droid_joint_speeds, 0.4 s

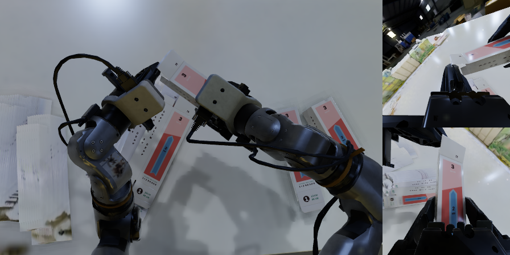R joints -77 -52 37 -13 83 70 -7, 345 -25 166, 55 50 -67, 78 -59 21, 51. L joints -50 6 5 -24 53 48 -80, 383 64 207, 80 -54 -26, -58 -63 -51, 1. Camera 102 13 916, 25 -1 -97, -3 -100 0

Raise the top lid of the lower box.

[-0.01, 0.01, 0.00, 0.00, 0.02, 0.00, -0.02, 0.53, 0.01, 0.02, -0.01, -0.01, -0.03, 0.00, 0.03, 0.83]
